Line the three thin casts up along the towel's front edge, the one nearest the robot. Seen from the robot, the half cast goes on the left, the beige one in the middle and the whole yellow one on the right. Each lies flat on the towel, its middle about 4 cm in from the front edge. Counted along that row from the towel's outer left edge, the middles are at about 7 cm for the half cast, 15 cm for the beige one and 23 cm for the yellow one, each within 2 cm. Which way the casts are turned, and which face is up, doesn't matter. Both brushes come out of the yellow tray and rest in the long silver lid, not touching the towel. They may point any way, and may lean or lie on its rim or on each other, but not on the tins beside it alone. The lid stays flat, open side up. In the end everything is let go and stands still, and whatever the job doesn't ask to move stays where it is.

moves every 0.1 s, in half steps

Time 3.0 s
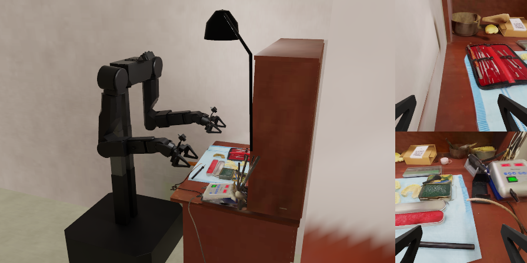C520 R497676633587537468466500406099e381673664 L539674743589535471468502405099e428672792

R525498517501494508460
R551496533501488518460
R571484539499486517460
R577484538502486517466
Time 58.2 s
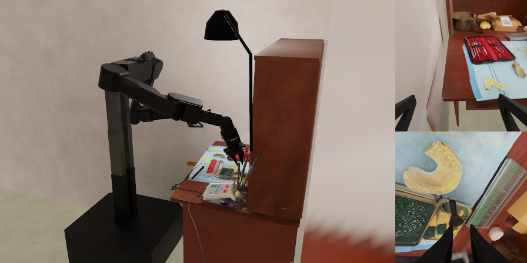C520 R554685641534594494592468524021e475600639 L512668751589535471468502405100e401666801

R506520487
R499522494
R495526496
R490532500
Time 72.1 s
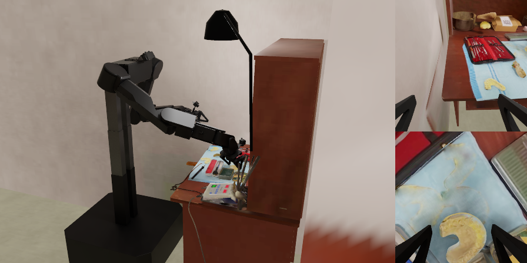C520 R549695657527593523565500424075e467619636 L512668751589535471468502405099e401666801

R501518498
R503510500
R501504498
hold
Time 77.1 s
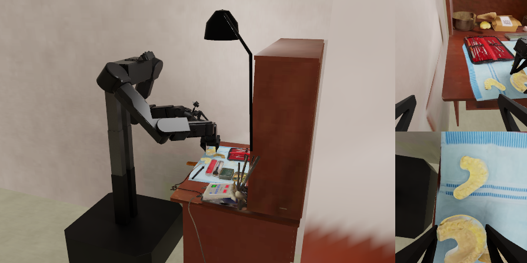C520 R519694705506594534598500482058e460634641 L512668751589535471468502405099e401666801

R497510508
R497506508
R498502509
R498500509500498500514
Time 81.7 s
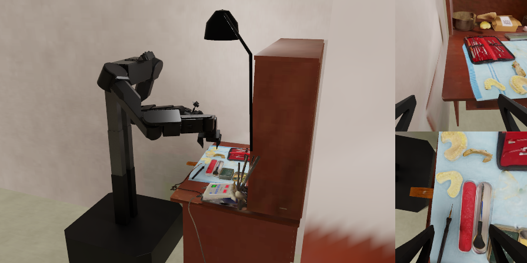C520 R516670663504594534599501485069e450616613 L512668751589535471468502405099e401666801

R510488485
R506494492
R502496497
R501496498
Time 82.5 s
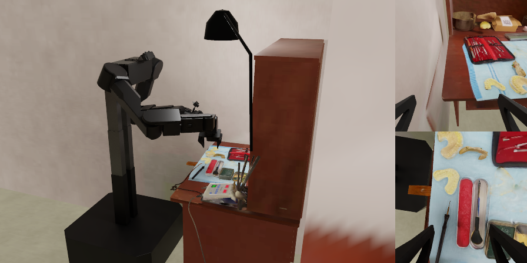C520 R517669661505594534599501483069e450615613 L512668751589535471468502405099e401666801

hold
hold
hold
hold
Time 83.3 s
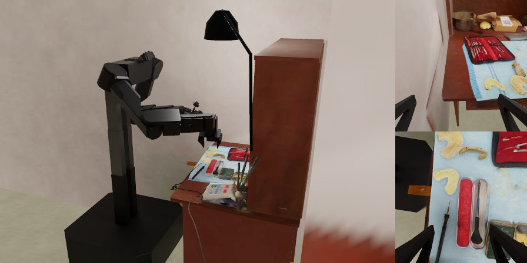C520 R517669661505594534599500483069e450615613 L512668751589535471468502405099e401666801

done
